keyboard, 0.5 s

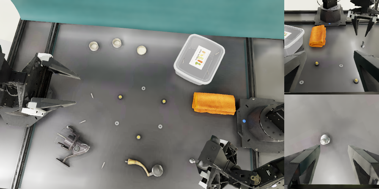R 193 650 -48, -38 91 18, 53 6 84, 37. L -182 436 134, 99 11 -10, -10 -1 -99, 61. Camera 722, -1 96 26, 100 1 0

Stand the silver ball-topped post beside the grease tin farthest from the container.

R> d11 f14 s11 i15 e10 j8 x7
